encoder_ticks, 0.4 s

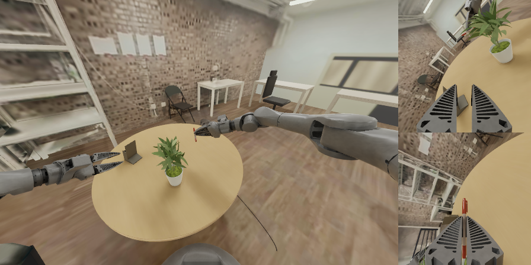R joints 30 -35 -98 -57 141 -39 10, 716 38 225, 39 80 -46, 12 -54 -83, 8. L joints 95 58 -38 -94 -14 -23 -40, 501 435 202, 78 -45 -44, -62 -43 -66, 38. Base. Camera 49 27 657, 84 -1 -54, 0 -100 1
2392,1655,936,1403,3652,1605,2161,8,3131,2711,1616,974,1883,1782,1589,38,0,0,2048

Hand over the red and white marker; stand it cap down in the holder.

2268,1609,1130,1228,3895,1778,2019,0,2918,2823,1735,1138,1915,1489,1540,40,0,0,2048
